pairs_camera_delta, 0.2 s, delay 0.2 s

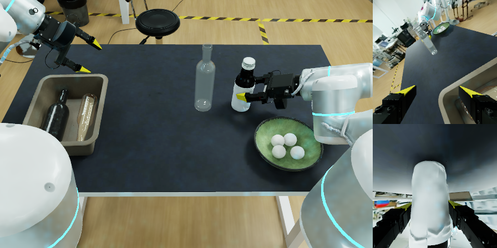R 183 -118 1051, -86 4 50, -34 70 -63, 64. L -292 -201 974, 66 41 63, -34 91 -24, 82. Camera 789, 1 -66 -75

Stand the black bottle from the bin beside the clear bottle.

R: position x=+2 y=+3 z=+2 rotation rx=-0.1 ry=+0.3 rz=-0.1 grip=-41 | L: position x=-52 y=+36 z=+0 rotation rx=-1.9 ry=-0.3 rz=+11.9
